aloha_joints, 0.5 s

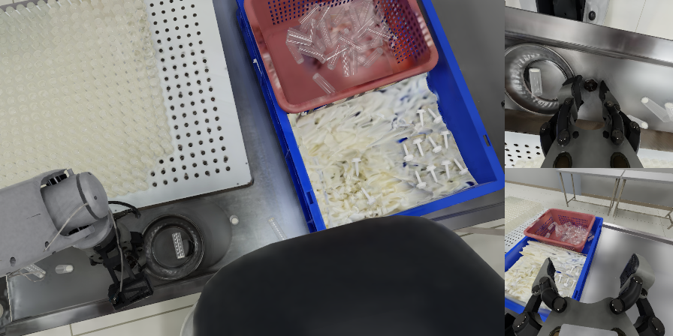R joints -95 -70 150 -119 -13 -47 73, 354 -446 251, 90 36 -25, 37 -93 1, 121. L joints -29 -46 64 -112 116 -35 35, 225 262 15, -37 -7 -93, -21 98 0, 29. Camera 189 28 936, 17 -4 -98, -21 -98 0
[-0.513, -0.806, 1.111, -1.954, 2.016, -0.615, 0.618, 0.24, -1.652, -1.229, 2.610, -2.085, -0.233, -0.828, 1.277, 1.00]

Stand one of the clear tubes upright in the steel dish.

[-0.585, -0.778, 1.112, -2.030, 2.017, -0.664, 0.594, 0.23, -1.652, -1.229, 2.610, -2.085, -0.233, -0.828, 1.277, 1.00]
